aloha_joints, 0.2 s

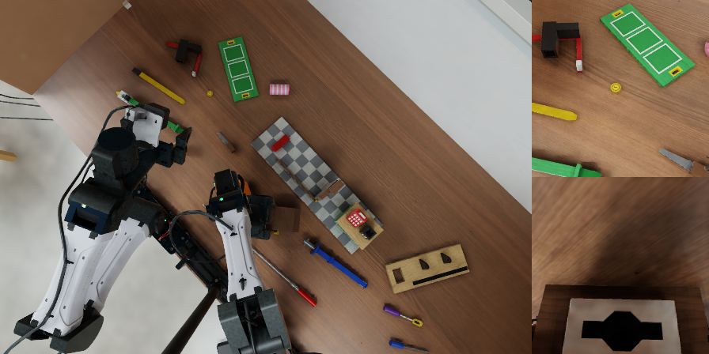R joints 63 128 89 -65 28 -63, 230 36 26, 32 -39 -86, 77 64 -1, 67. L joints 25 32 38 -42 0 1, 210 345 222, 73 35 -59, 43 -90 -1, 93. Camera 236 56 911, 7 8 -99, 72 -69 -1
[0.434, 0.559, 0.661, -0.728, 0.006, 0.009, 1.00, 1.093, 2.228, 1.554, -1.133, 0.487, -1.101, 0.72]

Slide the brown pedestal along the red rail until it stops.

[0.434, 0.559, 0.661, -0.728, 0.006, 0.009, 1.00, 1.093, 2.228, 1.554, -1.132, 0.488, -1.101, 0.28]
